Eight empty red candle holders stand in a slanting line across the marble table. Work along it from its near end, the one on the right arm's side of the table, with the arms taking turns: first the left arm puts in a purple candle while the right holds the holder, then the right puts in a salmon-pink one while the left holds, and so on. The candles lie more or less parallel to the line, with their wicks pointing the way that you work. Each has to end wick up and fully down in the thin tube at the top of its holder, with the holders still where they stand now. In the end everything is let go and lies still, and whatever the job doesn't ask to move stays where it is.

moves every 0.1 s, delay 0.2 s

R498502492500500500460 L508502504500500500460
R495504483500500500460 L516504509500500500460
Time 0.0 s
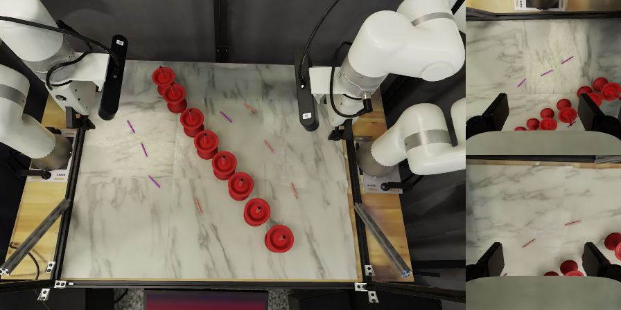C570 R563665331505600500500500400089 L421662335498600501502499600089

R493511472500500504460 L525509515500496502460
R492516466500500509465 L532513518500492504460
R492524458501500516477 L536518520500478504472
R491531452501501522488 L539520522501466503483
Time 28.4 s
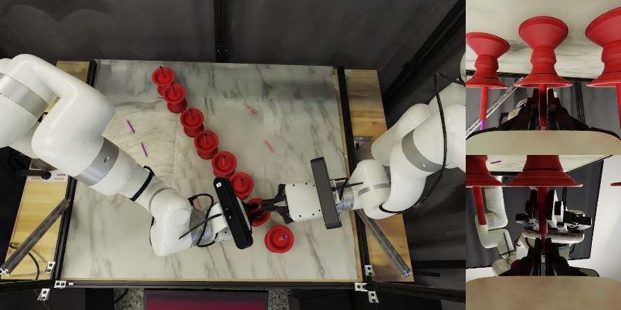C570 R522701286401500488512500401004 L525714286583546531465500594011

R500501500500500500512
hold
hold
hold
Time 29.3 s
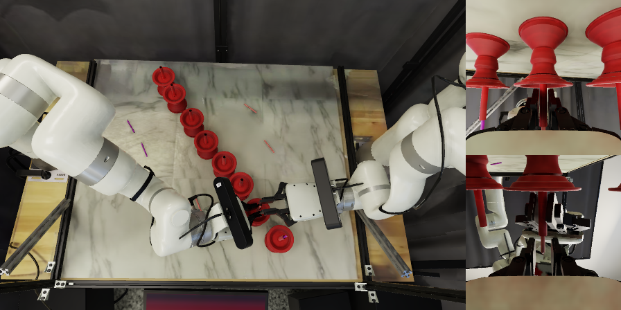C570 R523701286401500488512500401019 L525714286583546531465500594014

R514502508500499496500 L475490502497496501500
R511504513501499492500 L465493512494492502500
R504502516501500491500 L456495523489485503500
R499502515501500491500 L450498531484479505500
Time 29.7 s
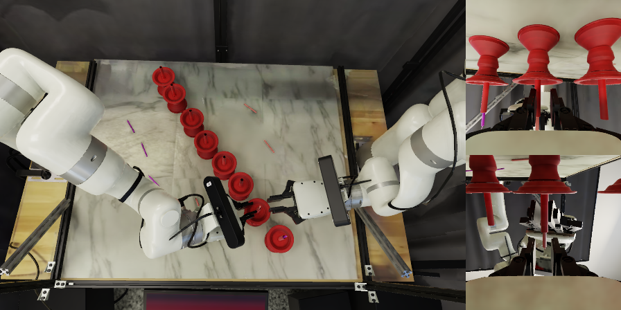C570 R529703288401505487513500401019 L517712286581549533461503592018

R494502516501501491500 L450499535483478505500
R492502516501501491500 L451500537484478505500
R490502516500501491500 L450501538485479505500
R488502516500501491500 L450501538485480505500
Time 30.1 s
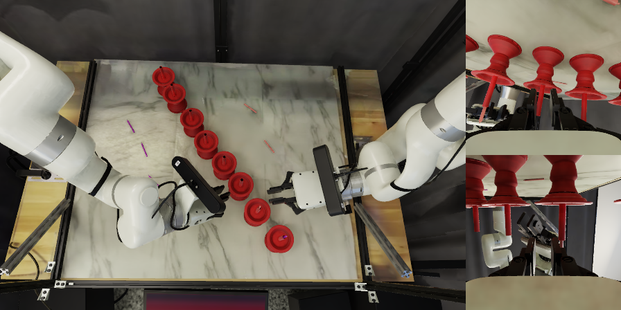C570 R529705294403520487513501401019 L497712299565563543434518573018

R486503516501501491500 L450502539486480505500
R485504516501500491500 L450503540486481504500
R483505514501500491500 L451504540486481504500
R482505514501501490500 L450504540486481504500
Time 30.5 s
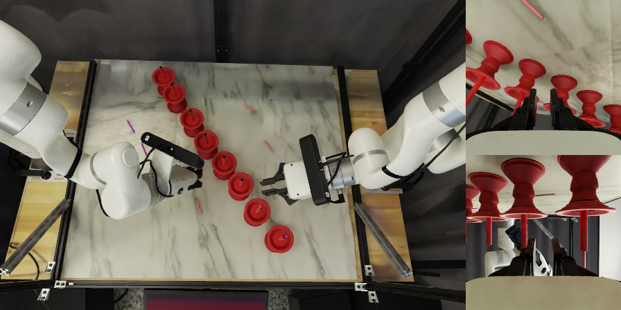C570 R525707301407534488513500401019 L477714316546577544414525545018

R482505510501501493500 L451504539487481504500
R482504507501501496500 L450505540487481504500
R488506503 L451506540486481504500
R490503501 L451507540485480504500
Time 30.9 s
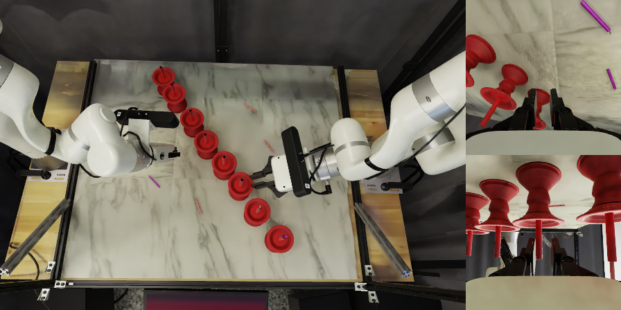C570 R519709305411545489513500401019 L459716330530587539405525517018

R495502500 L452508538485479504500
R498501500 L453509538485478505500
L454510538484477505500
L455512537483476505500
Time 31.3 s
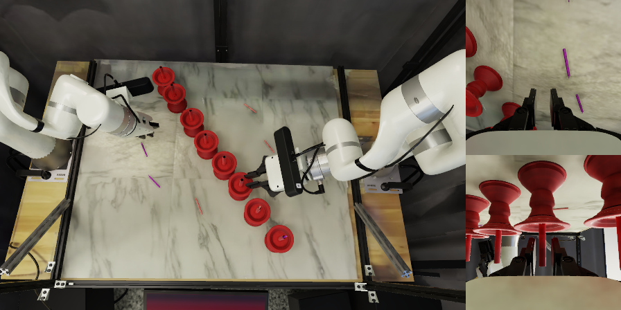C570 R515711306412547489512500401019 L436720349512597523403516480018

L462514532487481504500
L469515527491486503500
L478516517495492502500
L487517510499497501500
